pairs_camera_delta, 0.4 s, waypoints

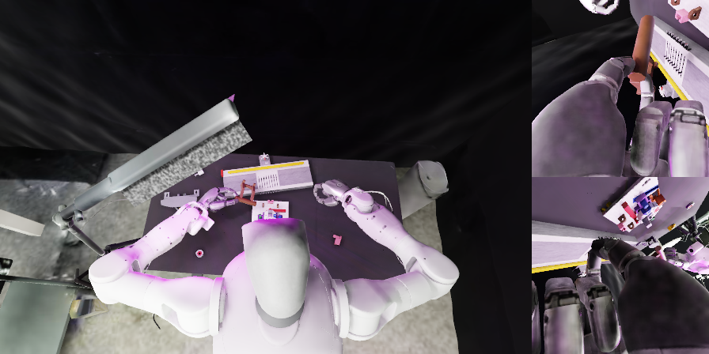R 216 86 1250, -49 35 80, 12 93 -33, 0, tips -36 -93 190, -39 -97 191, -26 -79 97, -5 -80 91, 14 -85 82. L -122 89 1208, 96 9 27, -18 -53 83, 18, tips -40 88 191, -40 116 192, -22 83 95, -3 85 90, 15 90 78. Camera 1301, -1 -40 -91

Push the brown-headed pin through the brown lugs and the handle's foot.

R: position x=+0 y=+0 z=+0 rotation rx=+0.0 ry=+0.0 rz=+0.0 thumb thumb_x=+0 thumb_y=+0 thumb_z=+0 index index_x=+0 index_y=+0 index_z=+0 ring ring_x=+0 ring_y=+0 ring_z=+0 | L: position x=+47 y=+1 z=+18 rotation rx=-23.4 ry=+7.8 rz=-14.7 grip=-18 index index_x=+0 index_y=+0 index_z=+0 middle middle_x=+0 middle_y=+0 middle_z=+0
